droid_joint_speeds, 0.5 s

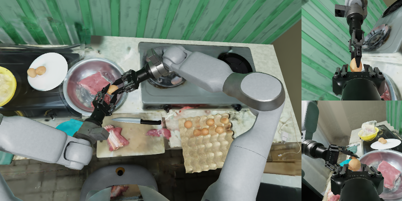R joints -149 -63 78 73 92 3 -59, 471 39 353, -25 84 -48, 94 10 -31, 41. L joints 154 55 -64 -129 -60 8 -77, 470 40 352, 89 -38 -25, -44 -55 -72, 53. Camera 147 20 1137, 32 -17 -93, -6 -99 16

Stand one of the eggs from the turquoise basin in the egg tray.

[0.04, 0.07, -0.01, 0.00, -0.02, 0.00, -0.08, 0.67, -0.02, -0.03, 0.04, -0.08, 0.02, 0.02, -0.03, 0.47]
